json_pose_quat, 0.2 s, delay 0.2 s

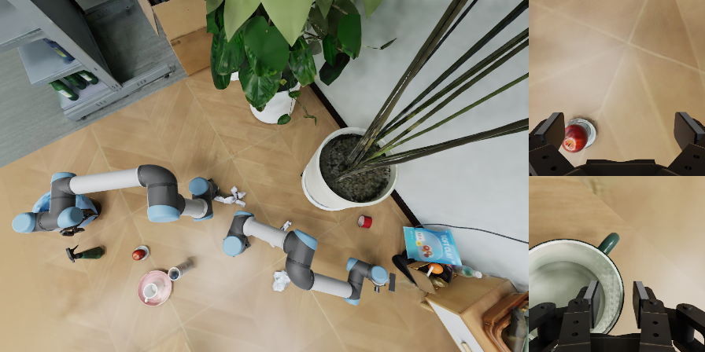R 620 -857 93, 13 -51 -85, -77 -59 23, 28. L -539 288 365, 1 0 -100, 93 37 1, 85. Camera 222 -190 1437, 12 19 -97, 85 -53 0
{"right": {"position": [0.620, -0.857, 0.093], "rotation": [0.210, 0.876, -0.399, 0.171], "gripper": 0.028}, "left": {"position": [-0.539, 0.288, 0.365], "rotation": [0.002, 0.559, 0.829, 0.003], "gripper": 0.085}}

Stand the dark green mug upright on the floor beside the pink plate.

{"right": {"position": [0.620, -0.861, 0.089], "rotation": [0.212, 0.875, -0.400, 0.172]}}
